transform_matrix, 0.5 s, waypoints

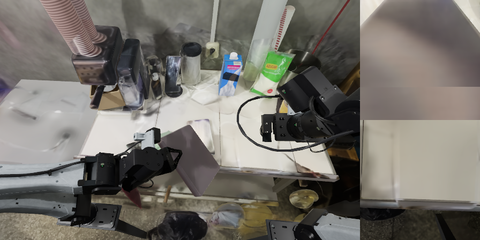R 219 -235 425, 45 2 -89, 5 -100 1, 98. L 173 61 329, 65 -52 -56, -1 -74 67, 29. Camera -77 -1 868, 58 9 -81, 9 -99 -4
right matrix: 0.893 0.050 0.448 0.219 0.048 -0.999 0.016 -0.235 0.448 0.008 -0.894 0.425; gripper: 0.098
left matrix: 0.761 -0.012 0.649 0.173 0.430 -0.739 -0.519 0.061 0.486 0.674 -0.557 0.329; gripper: 0.029

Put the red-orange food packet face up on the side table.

right matrix: 0.893 0.050 0.447 0.219 0.048 -0.999 0.016 -0.235 0.447 0.007 -0.894 0.425
left matrix: 0.765 -0.049 0.642 0.196 0.129 -0.965 -0.227 0.249 0.631 0.257 -0.732 0.431; gripper: 0.000
